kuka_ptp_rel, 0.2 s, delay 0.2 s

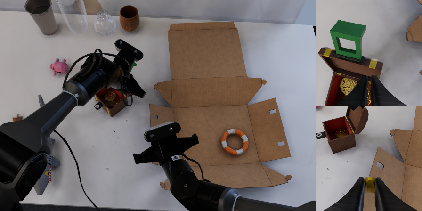R joints 60 91 -45 95 -34 -66, 264 6 143, 75 32 -58, 38 -93 -1, 11. L joints -29 107 -84 5 44 2, 425 110 133, 42 -10 -90, -50 -86 -14, 4. Camera -3 3 857, 44 1 -90, 5 -100 2

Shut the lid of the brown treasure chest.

R: GRIP(0.0)
L: PTP_REL {A1 -1.13, A2 3.94, A3 -2.58, A4 3.01, A5 -1.02, A6 -2.82}
L: GRIP(2.9)
